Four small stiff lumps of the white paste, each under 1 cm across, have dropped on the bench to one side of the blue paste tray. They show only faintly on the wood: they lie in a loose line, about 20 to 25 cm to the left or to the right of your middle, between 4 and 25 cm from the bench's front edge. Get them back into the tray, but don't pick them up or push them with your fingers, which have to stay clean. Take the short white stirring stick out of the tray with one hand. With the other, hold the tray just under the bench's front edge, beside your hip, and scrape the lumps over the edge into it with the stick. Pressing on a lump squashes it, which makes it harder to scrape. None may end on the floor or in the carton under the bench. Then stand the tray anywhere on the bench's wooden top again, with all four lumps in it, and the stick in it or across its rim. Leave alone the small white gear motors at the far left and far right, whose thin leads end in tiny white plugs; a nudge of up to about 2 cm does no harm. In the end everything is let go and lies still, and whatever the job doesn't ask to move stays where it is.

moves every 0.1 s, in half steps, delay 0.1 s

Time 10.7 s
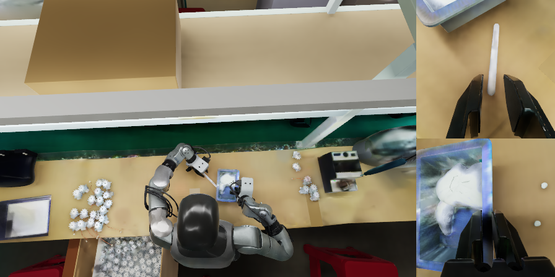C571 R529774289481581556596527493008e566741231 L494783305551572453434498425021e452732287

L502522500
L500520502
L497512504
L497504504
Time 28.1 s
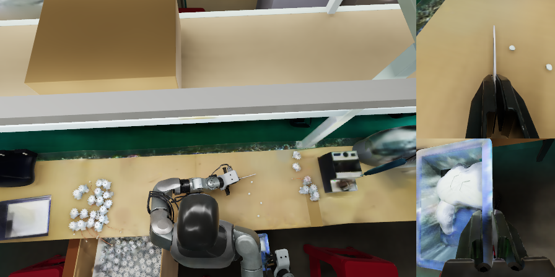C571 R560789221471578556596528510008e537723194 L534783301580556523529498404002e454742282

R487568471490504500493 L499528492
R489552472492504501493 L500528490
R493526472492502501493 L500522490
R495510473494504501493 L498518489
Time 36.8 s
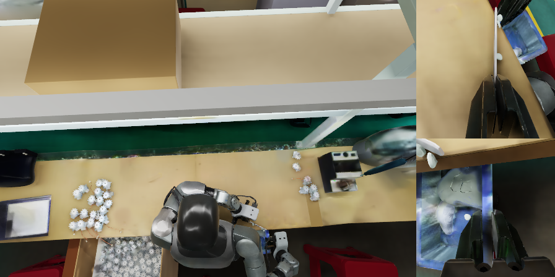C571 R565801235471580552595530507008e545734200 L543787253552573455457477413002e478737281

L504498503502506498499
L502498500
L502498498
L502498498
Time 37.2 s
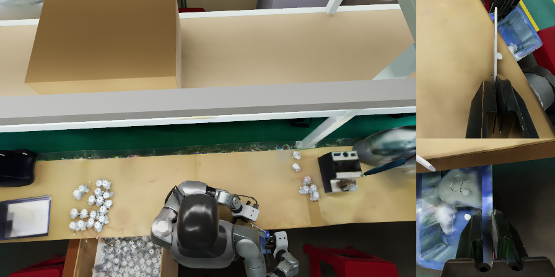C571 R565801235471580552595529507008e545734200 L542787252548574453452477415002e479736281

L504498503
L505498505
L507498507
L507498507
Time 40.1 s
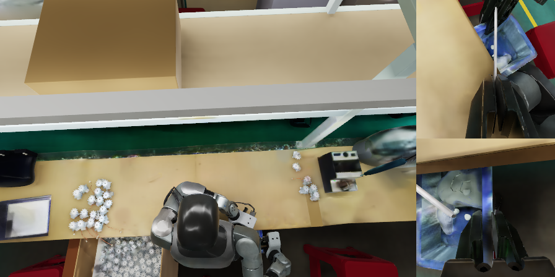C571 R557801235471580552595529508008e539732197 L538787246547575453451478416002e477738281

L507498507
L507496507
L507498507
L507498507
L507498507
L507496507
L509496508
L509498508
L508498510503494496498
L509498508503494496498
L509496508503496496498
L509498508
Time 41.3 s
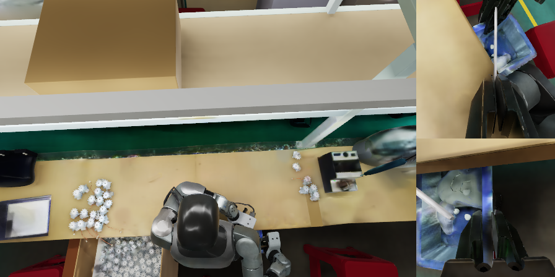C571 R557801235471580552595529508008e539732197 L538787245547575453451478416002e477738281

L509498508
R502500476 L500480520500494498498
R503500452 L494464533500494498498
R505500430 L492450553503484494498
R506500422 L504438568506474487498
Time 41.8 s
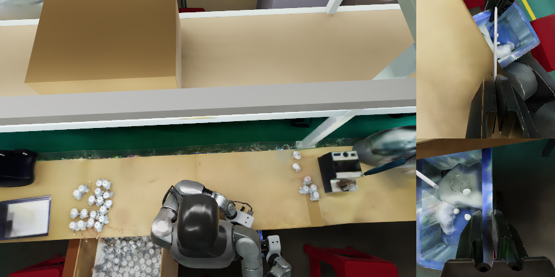C571 R557801230471580552595530508008e539731197 L534786248543578454452476415002e475736283

R507484428 L509432571510464481498
R510468435 L512432577513460482498
R515432462 L511434581513458482498
R520408481 L511434585513456482498
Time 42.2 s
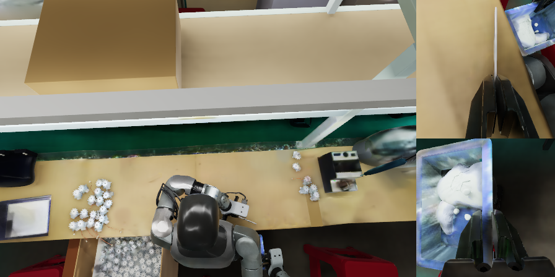C571 R558798218470580552595530508008e538728195 L530779260551579467468482407002e467734286

R520392500 L510432587515456483498e467498504
R521390510 L510432589515456483498e473498503
R522410545 L508434589515456483498
R522428577504500499493 L505436593517456483498
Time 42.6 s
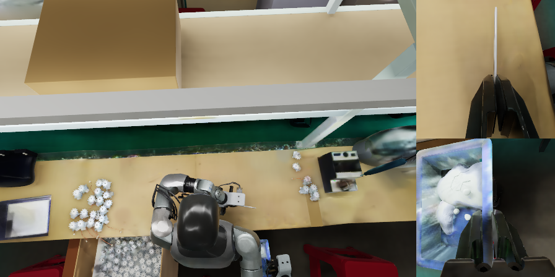C571 R561780216471581551595530508008e537716192 L528772272559579486489491401002e462734287

R521458616 L507444572513464484498
R518476632502500500493 L509450561511470486498
R511490640 L513460541506480487498
R506494642502500500493 L515468529506486489498
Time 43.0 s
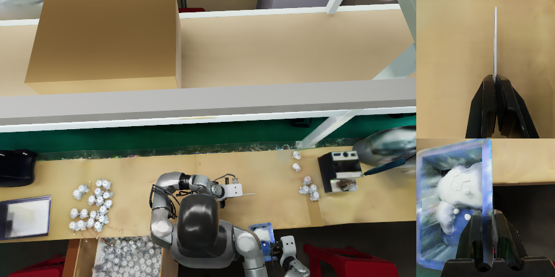C571 R564773235470581551595529510008e544711194 L527767281562578500504497400002e458732288

R497498638 L514474525504488489498
R491500635 L514474525504490489498e502506498
R486504621498502502493 L516474523504490489498e505508497
R484504609 L516474525506490489498
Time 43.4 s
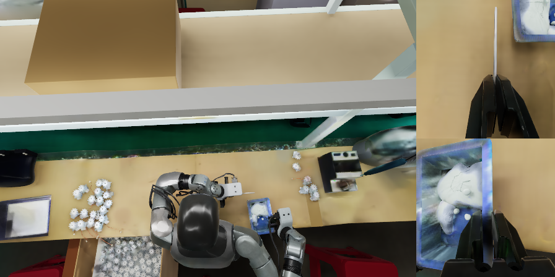C571 R563773261470580552595528513008e558717202 L527766282563578501506496400002e458733288

R487512579 L528494524505492493498
R490520555 L542512516503494494498
R498532532 L555532512
R499534526 L559542513
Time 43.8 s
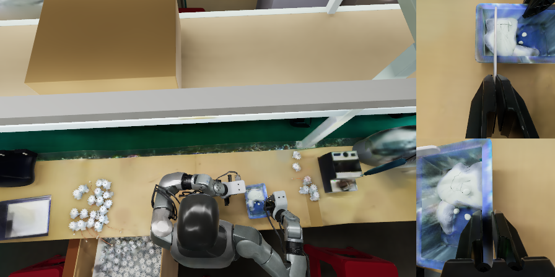C571 R561776274469581550595529512008e566724212 L532766285566575505509499400002e462734287

R503536519 L546544513
R507532520 L532540514
R505518515 L517536509
R506508511 L510534502
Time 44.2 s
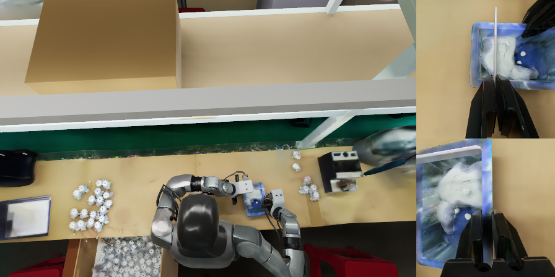C571 R560782276468581549594531511008e567727215 L540773286565575506510499401002e468735285

R508504512505500495493 L504532501
R508504512505500495493 L504530499
R508504512503502494493 L504518499
R508504512 L505508497
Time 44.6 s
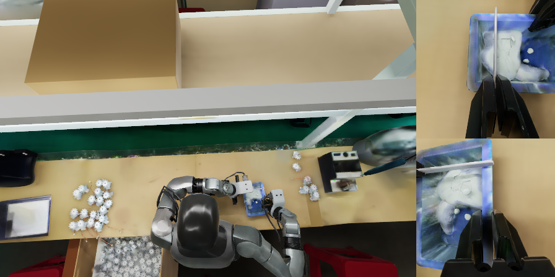C571 R560782276467580550594531513008e567727215 L540778287565575506511499401002e468737284

R508504510 L505506497
R508504512 L505504495
R508502512 L505504495
R508504510 L505504495
R508504510 L505504495
R508502512 L505504495
R508502512 L505502495
R508502510 L505502495
R508504510 L505502495
R508504510 L505502495
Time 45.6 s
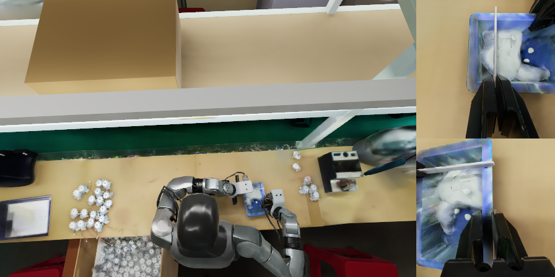C571 R560782276467580550594531513008e567727215 L540779287566575506510499401002e468737284

R508504510 L503504494
R505502507503502496523 L503504496498500500523
R502500502503502496523 L500504498498500500523
R501494504505500497517 L500502498498500500515
R502492511 L501500496
R511472508505500497500 L501478496
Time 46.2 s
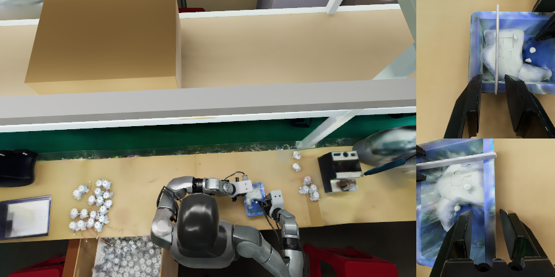C571 R559783275468581549594531512030e566727214 L540779287565575506511499401023e468737284

R514452501 L501456496
R523434496 L478440496
R530426502 L456438496
R551430509506500499500 L436442496
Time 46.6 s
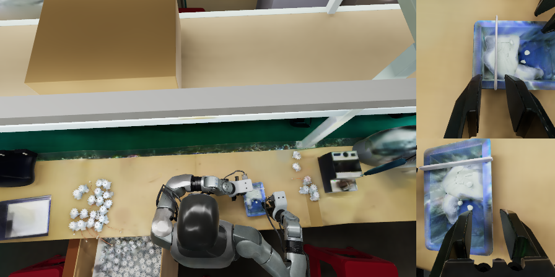C571 R562776273469582549595530511030e567723213 L538773288565576507511500401023e466735286

R567438514506500499500 L432442494
R565454514506502499500 L443454491
R556464514507502497500 L459466490e468500498
R534476512505502497500 L481480490e487506495
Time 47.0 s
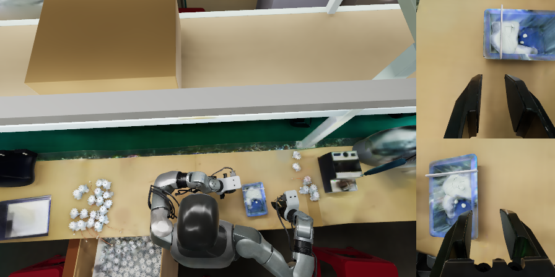C571 R570768273467581549594531512030e569717214 L526765288565576506511499401023e456732288

R522484512505502495500 L492490497
R512490510505502497500 L500494498
R511492508
R509494508
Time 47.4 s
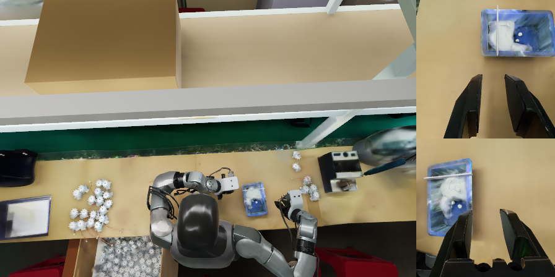C571 R573766273468581549594531512030e569715214 L524763288566575506510499400023e455733287

R509494508
R509494508
R505496507
R503498505
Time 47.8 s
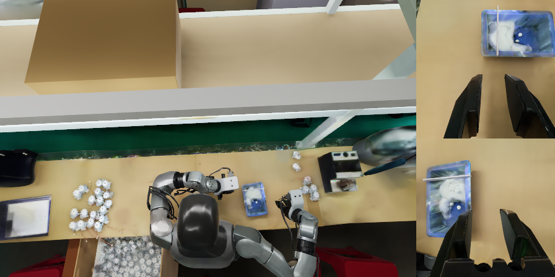C571 R574765274469580550595530512030e569716214 L524763288566575505510498401023e455733287

hold
hold
hold
hold
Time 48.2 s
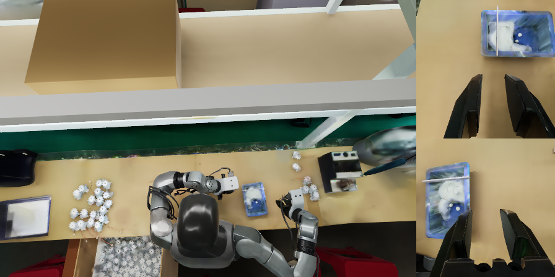C571 R574765274469580551595529512030e569716214 L524763288566575505510498401023e455733287

hold
hold
hold
hold
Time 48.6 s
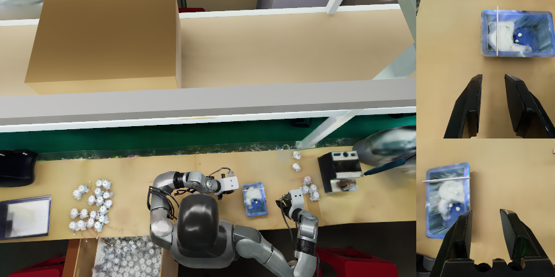C571 R574765274469580551595529512030e569716215 L524763288566575505510498401023e455733287

hold
hold
hold
hold
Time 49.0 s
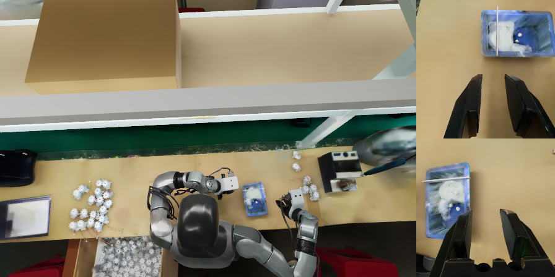C571 R574765274469580551595529512030e570716215 L524763288566575505510498401023e455733287

done
